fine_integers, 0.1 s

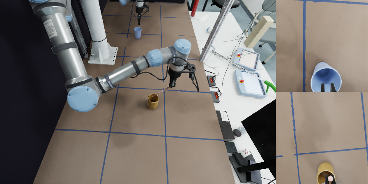R 591 -575 288, 0 0 -100, -11 -99 0, 7. L 342 333 168, 0 -10 -99, -1 -99 10, 15. Camera 417 -1125 1004, -4 56 -83, 100 6 0
59089,-57485,28765,-31355,1722,-50,738,34229,33281,16794,30365,-124,0,1500

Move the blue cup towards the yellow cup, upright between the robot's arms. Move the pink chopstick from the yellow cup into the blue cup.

58996,-57495,28557,-31351,1721,-46,19,34229,33281,16794,30357,-130,6,5558
